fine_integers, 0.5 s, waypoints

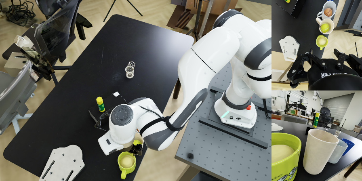R 381 502 219, 3 1 -100, -97 -22 -3, 87. Camera 203 752 1156, 24 -50 -83, -90 -44 0
38108,50209,21881,-24369,19444,-273,8740

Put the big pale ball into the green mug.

37342,49859,21551,-24630,19662,-68,8740
